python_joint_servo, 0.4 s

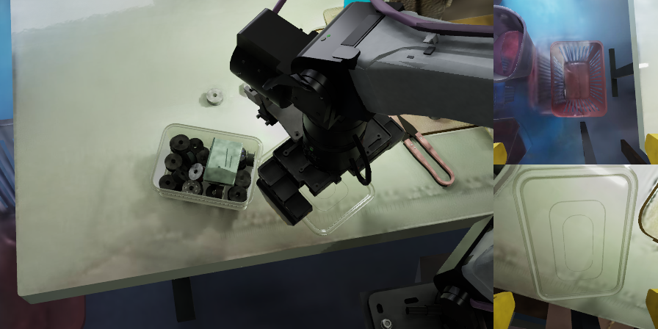R joints 40 79 43 -55 5 10, 164 -195 55, 4 -8 -100, 48 -87 9, 94. L joints 13 77 97 -84 6 12, 270 353 307, 43 -1 -90, -1 -100 0, 94. Camera -110 -56 717, 41 -7 -91, -18 -98 0
right.servo_j([0.690, 1.381, 0.758, -0.962, 0.091, 0.182])
right.gripper.move(0.094)
left.servo_j([0.225, 1.347, 1.688, -1.473, 0.103, 0.208])
left.gripper.move(0.094)

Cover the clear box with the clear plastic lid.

right.servo_j([0.685, 1.479, 0.677, -0.789, 0.089, 0.180])
